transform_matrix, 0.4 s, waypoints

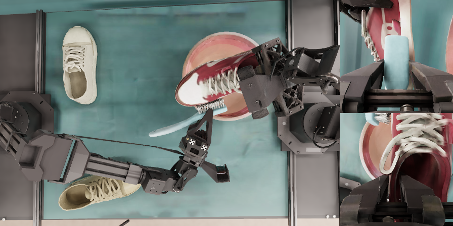R 95 -210 269, 2 25 -97, 92 37 11, 11. L 24 -111 223, 88 -42 21, 18 -11 -98, 30. Camera 4 -9 854, 3 0 -100, 0 -100 0
right matrix: -0.391 0.920 0.016 0.095 0.893 0.375 0.249 -0.210 0.223 0.112 -0.968 0.269; gripper: 0.011
left matrix: -0.434 0.182 0.882 0.024 -0.901 -0.111 -0.420 -0.111 0.022 -0.977 0.213 0.223; gripper: 0.030

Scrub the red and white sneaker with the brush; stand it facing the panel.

right matrix: -0.390 0.921 0.016 0.095 0.893 0.374 0.250 -0.210 0.224 0.112 -0.968 0.269; gripper: 0.000
left matrix: -0.370 0.177 0.912 0.049 -0.927 -0.128 -0.351 -0.159 0.055 -0.976 0.212 0.237; gripper: 0.000
